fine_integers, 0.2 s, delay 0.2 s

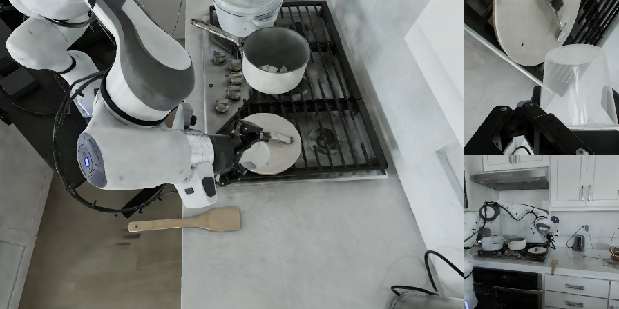R 712 91 198, 26 73 -63, -13 68 72, 62. Camera 846 -145 705, -30 34 -89, 75 67 0
71185,9112,19810,-219,26013,11570,6171

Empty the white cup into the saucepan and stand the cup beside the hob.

75335,3717,17486,-2281,25228,9344,2209
